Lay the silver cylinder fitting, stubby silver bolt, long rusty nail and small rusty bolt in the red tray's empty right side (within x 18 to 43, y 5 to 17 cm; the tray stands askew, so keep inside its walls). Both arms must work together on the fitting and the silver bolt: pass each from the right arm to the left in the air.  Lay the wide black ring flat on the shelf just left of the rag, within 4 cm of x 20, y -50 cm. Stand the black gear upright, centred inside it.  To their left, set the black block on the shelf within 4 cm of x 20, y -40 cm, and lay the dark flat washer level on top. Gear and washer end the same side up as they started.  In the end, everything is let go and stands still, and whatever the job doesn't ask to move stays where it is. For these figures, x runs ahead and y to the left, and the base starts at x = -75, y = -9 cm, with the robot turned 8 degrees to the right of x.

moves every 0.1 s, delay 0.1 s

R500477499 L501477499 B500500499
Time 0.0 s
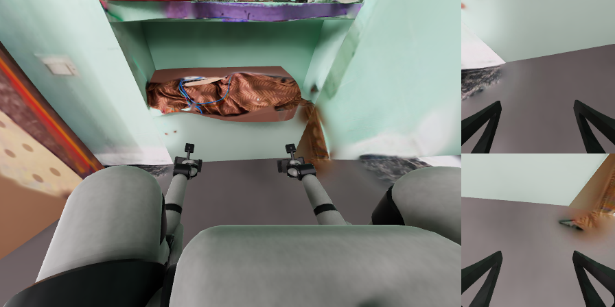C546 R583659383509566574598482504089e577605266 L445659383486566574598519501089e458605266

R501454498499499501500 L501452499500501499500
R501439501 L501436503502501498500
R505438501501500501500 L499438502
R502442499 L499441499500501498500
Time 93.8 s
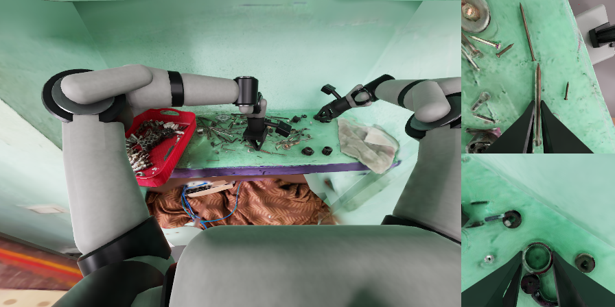C546 R604598408463581546577500563036e592536304 L525599352519598492461500408008e447530304

L500502501
L500502501
L500502500
L500502500
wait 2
L500502500
L500502500
L500502500
hold
L500502500
R500485500 L500486500
R500469500 L500470500
R499464488 L489470499500495500500
R497469476501498499490 L479477501501489499500e486475487
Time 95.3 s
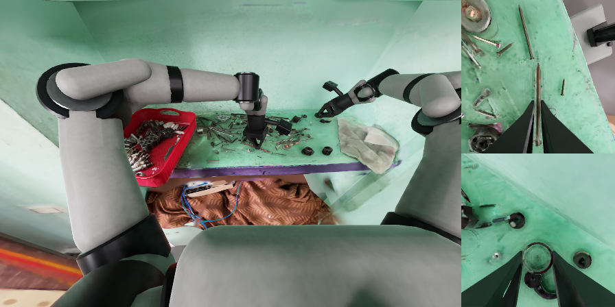C546 R604592407462581545577501564036e593531302 L524595352518598492462499408008e446527303

R498478470500498500490 L473487500500488499500e484477486
R500486470501498500490e528479466 L474487501501489499500
R500493467502498499490e529486463 L475484502502488499500
R499498464501498501490 L474488501501487499500
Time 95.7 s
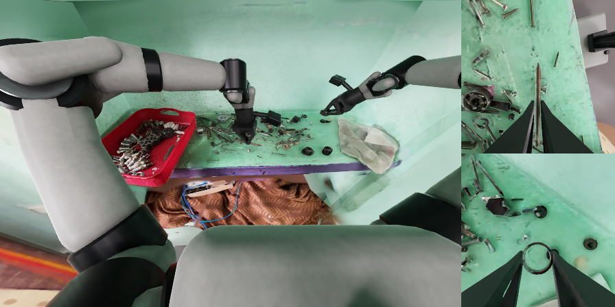C546 R601585395461581543574500567036e602518291 L514591352519598494478499402008e441521299

R497497464500498501490 L475489500501488499500e485488485
R498494466502498500490 L474489500501487499500e486487485
R495494467502497500490 L474486501502488499500
R494496466501497500490 L475485501502488499500
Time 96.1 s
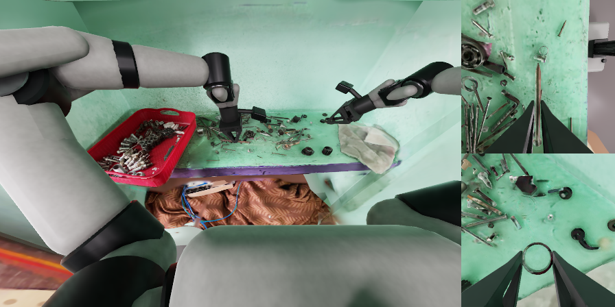C546 R600586380458581541571501571036e611514277 L502588352520598498496499400008e434518294

R494495467502497500490 L473489501501487499500
R493492468503497500490e511495466 L474490500500488499500
R492498473503496500490e504492474 L474489500500488499500e488495485
R490505477503496500490 L474488500501487499500e488494485
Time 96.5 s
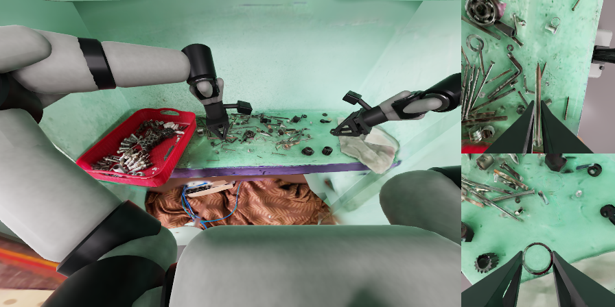C546 R599588364456582538568503573036e616512265 L491586352520598502514499401008e428519289

R492511478503497500490 L475487501502488499500
R497516486 L472488502502486499500
R500516497 L467490501501484499500
R499511502 L477492500501489499500
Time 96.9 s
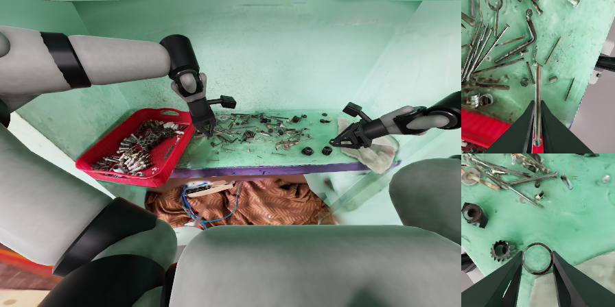C546 R597593357455581538566502575036e616509261 L479583353519598506534500406008e424518283

R499511501 L477492501501489499500
R499509501 L471494500501486499500
R500507501 L476494501501488499500
R500505501 L476495501501488499500
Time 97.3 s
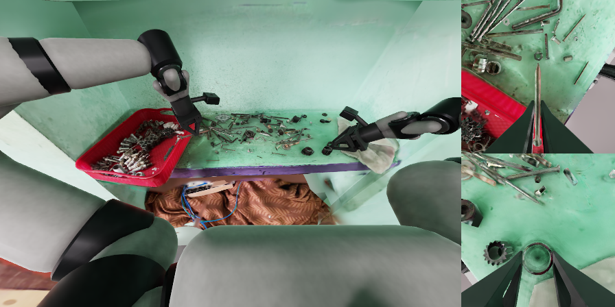C546 R597597357455581538566502575036e617511262 L468582353517598510550500413008e420521279

R500503502 L471496501500485499500
R501502502 L475496502501488498500
R501502502501500499514 L476496502501488498500e493502491
R501501501501500499513 L470497502501485499500e493502490
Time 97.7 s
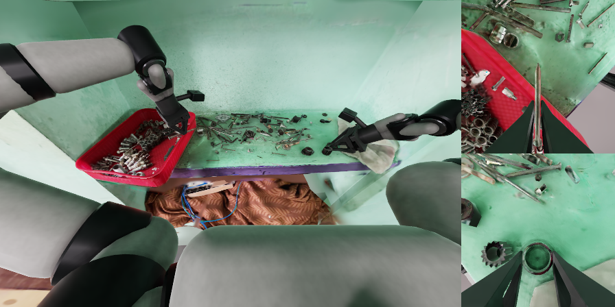C546 R597598357455581538565502576037e617512262 L457582353515598512564500423008e417524276

R501501501501500499510 L476494502501488499500
L476492504502488499500
L470495502501485499500
L475496502502488499500
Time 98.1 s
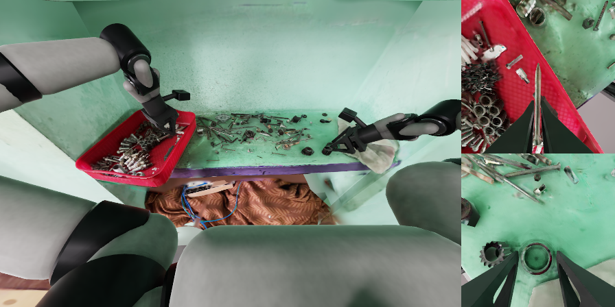C546 R597598357455581538565501576048e617512262 L446581353511598515577501436008e415525274

L480508500501490498500e495506493
L481515501501490498500e495506495
L484510502501492499500
L496508503502497498500
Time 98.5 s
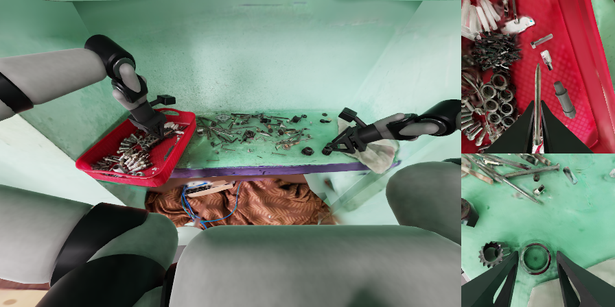C546 R597598357455581538565500576048e617512262 L436586352509598515586500449008e413528272

L500512503
L502515501
L502511501e499499499
L503508501e499496499
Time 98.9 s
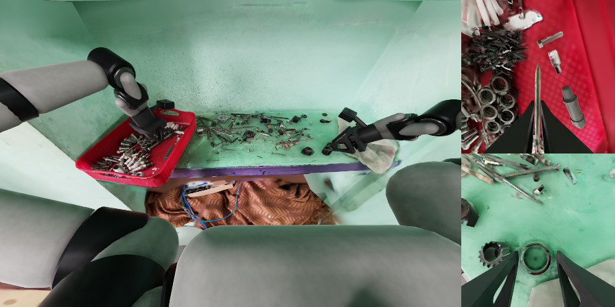C546 R597598357455581538565500576048e617512262 L435592353509598516587500451008e412530272

L504500502
L505496504503501499500
L503500503
L504503502
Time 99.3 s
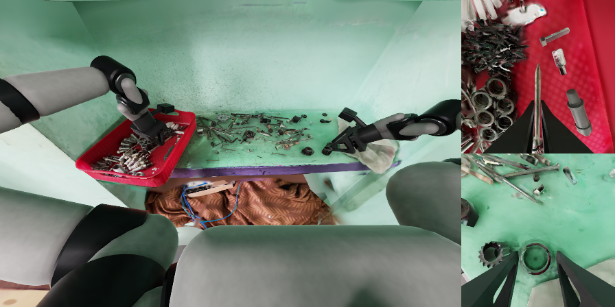C546 R597598357455581538565500576048e617512262 L434594353509598517587500451008e412529272

L504503501
L504503501
L504502502e500496500
L503501501501501499510e500495500
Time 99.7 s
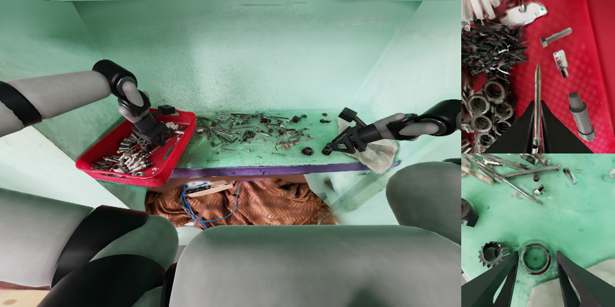C546 R597598357455581539565500576048e617512262 L434597353509598517587500451008e412530272

L504496502501501500510
L504495503502501500508
L503496503
L503496502
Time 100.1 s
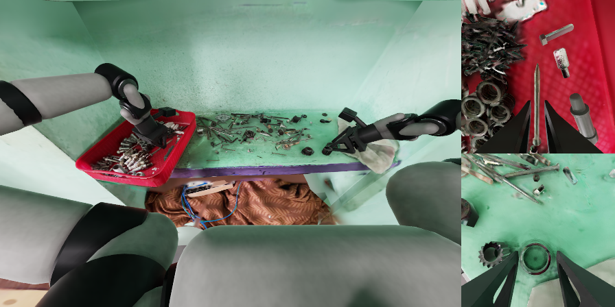C546 R597598357455581539565500576048e617512262 L435597353509598517587500451016e412528272

L503496502
L503497502
L502498501
hold
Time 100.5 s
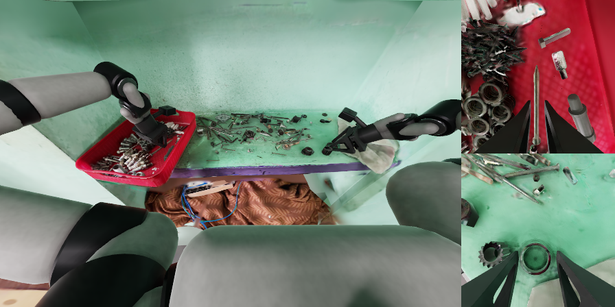C546 R597598357455581539565500576048e617512262 L435597353509598518587501451017e412528272

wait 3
R500485500 L500483500
R500469500 L499465500
R493472496500492500500 L500456500500500499506
R488489490499486500500 L500461499501500500506
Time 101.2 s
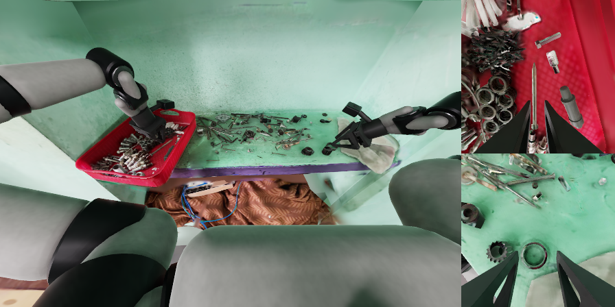C546 R597591358455581539564499577048e615508261 L436588353510598517587500450018e413525271

R489502489499488501500 L499477498
R491504489498490501496 L499485492500500500538e499489492
R492503490498490500500 L500489485499499499538e496493489
R492502492499491500500 L502489485500500499524
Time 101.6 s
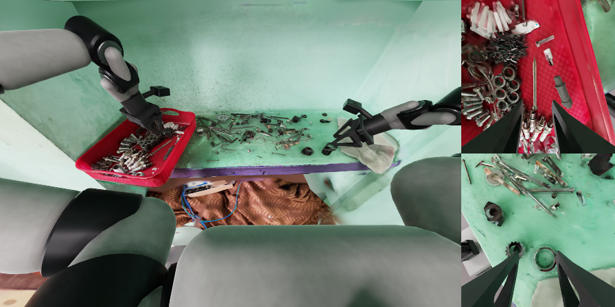C546 R593589354449581531551499586046e614506260 L436579351510598518587500450044e413521269

R493502492499493501500 L499490489501500500506
R494502493499494501500 L498496491
R494502494499493500500 L499500495e499496496
R494502493499492500500 Le501491498
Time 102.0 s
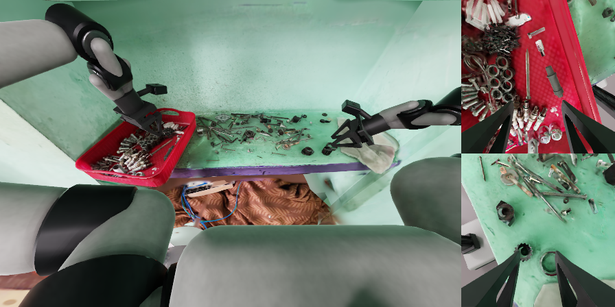C546 R591589353447580526542499591044e614506260 L436575346511598518587500450059e411521265

R494502492499492500500
R494501493499493500500
R494501493499493500500 L499502500
R495502494499494500500 L499503499
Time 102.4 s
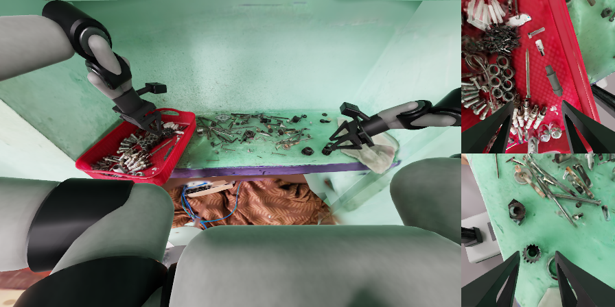C546 R589589350444581520533499594044e614506260 L436574346510598518587500450059e411519265

R497502497499497500500 L499503499e502493499
R498502498 L499502500e502493499
R498501498
R499501498 L501497502
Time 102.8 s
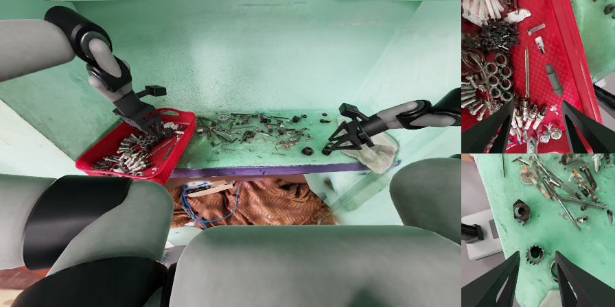C546 R588589349444581518530499595044e615506261 L436575346511598518587499451059e411518264

R499501498e502505498 L499502499
Re502505498 L499502499
L499502499
hold
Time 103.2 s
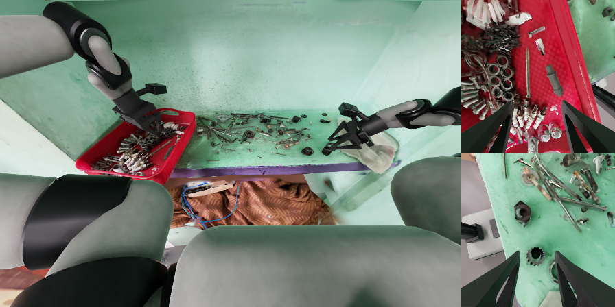C546 R588589349444581518529499596044e615507260 L436575346510598518587500451059e412517264

hold
hold
hold
hold
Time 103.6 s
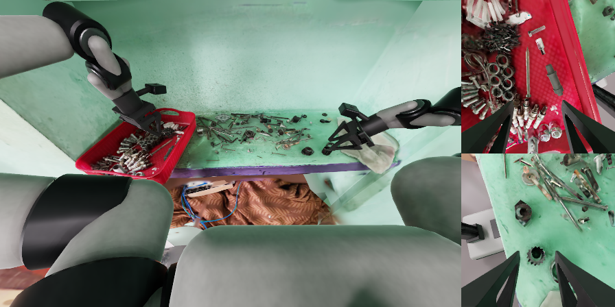C546 R588589349444581517529500596044e615507260 L436575346510598518587500451059e412517264

hold
R500506499
R500510498
R499511498
R498511499
R498510500
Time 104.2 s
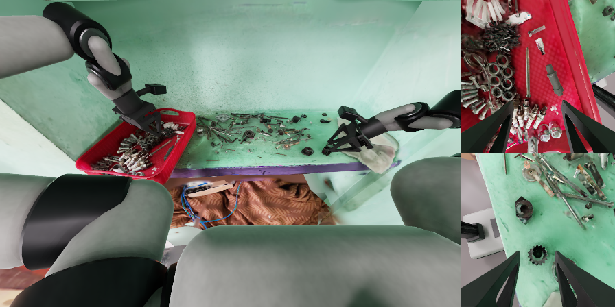C546 R588591348444581517529500596044e615508260 L436575346510598518587500451059e412517264

R499509501
R499508501
R500507501
R500505502501500501475
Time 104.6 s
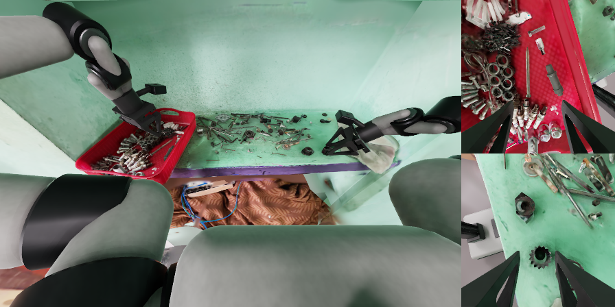C546 R587595348444581516529501596044e616510261 L436575346510598518587500451059e412517264

R500503502501500501475
R500502502501500500486
R500501501501500500492
R500501501501500500492
